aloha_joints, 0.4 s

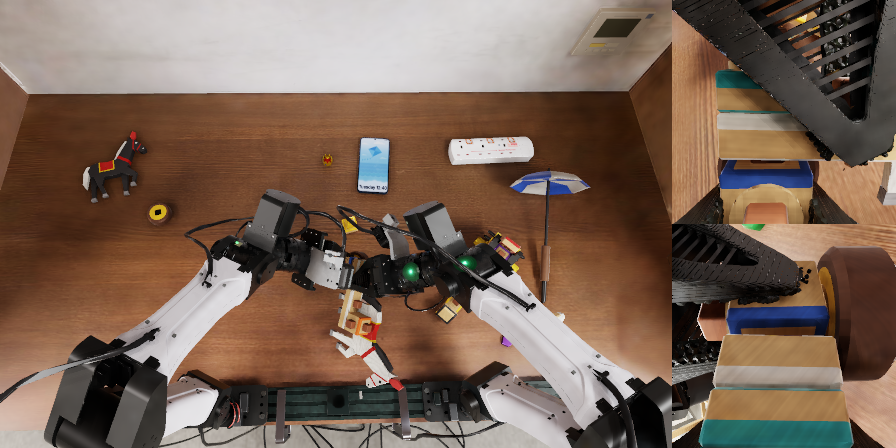R joints 27 71 46 -38 -40 29, 200 -27 147, 2 73 -69, 15 -68 -72, 31. L joints -27 82 46 -20 44 75, 241 -3 140, 5 -81 -59, -89 24 -40, 31. Camera 14 29 860, 39 -2 -92, -2 -100 1
[-0.474, 1.426, 0.809, -0.341, 0.763, 1.303, 0.33, 0.464, 1.237, 0.808, -0.671, -0.691, 0.499, 0.33]

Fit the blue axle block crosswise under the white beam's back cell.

[-0.484, 1.421, 0.809, -0.321, 0.859, 1.305, 0.00, 0.464, 1.241, 0.804, -0.650, -0.708, 0.497, 0.00]
